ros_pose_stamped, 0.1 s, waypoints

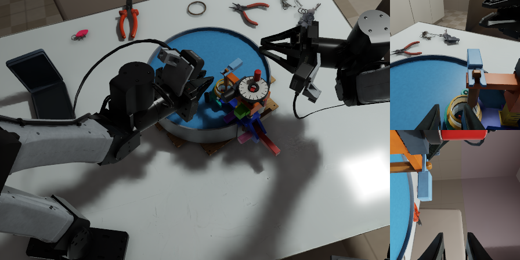R 395 -42 188, 4 100 3, 3 -3 100, 20. L 333 78 156, 74 -61 -28, -64 -77 -2, 20. Camera -88 -1 737, 46 12 -88, 13 -99 -7
right_pose: {position: {x: 0.3949, y: -0.0423, z: 0.1877}, orientation: {x: 0.025, y: 0.696, z: 0.717, w: 0.001}}
right_gripper: {position: 0.0199}
left_pose: {position: {x: 0.3326, y: 0.0778, z: 0.1555}, orientation: {x: 0.750, y: -0.277, z: 0.567, w: 0.196}}
left_gripper: {position: 0.0195}

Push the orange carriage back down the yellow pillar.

right_pose: {position: {x: 0.3932, y: -0.0436, z: 0.1912}, orientation: {x: 0.016, y: 0.696, z: 0.718, w: -0.004}}
right_gripper: {position: 0.0193}
left_pose: {position: {x: 0.3281, y: 0.0831, z: 0.1480}, orientation: {x: 0.760, y: -0.280, z: 0.554, w: 0.193}}
left_gripper: {position: 0.0188}
